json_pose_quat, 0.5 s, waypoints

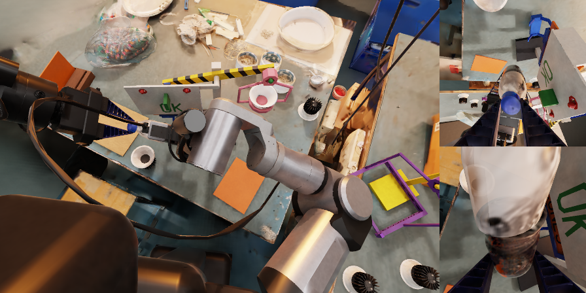R 376 -34 182, 29 46 -84, 95 -6 30, 49. L 347 80 289, 17 -56 -81, 98 8 15, 29. Camera 146 -165 762, 35 4 -94, 11 -99 0
{"right": {"position": [0.376, -0.034, 0.182], "rotation": [0.061, -0.673, -0.683, -0.277], "gripper": 0.049}, "left": {"position": [0.347, 0.080, 0.289], "rotation": [0.268, 0.661, 0.685, -0.147], "gripper": 0.029}}

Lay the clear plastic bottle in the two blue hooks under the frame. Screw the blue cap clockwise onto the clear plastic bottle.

{"right": {"position": [0.376, -0.033, 0.182], "rotation": [0.062, -0.672, -0.683, -0.278], "gripper": 0.038}, "left": {"position": [0.347, 0.080, 0.290], "rotation": [0.327, 0.820, 0.469, -0.031], "gripper": 0.017}}
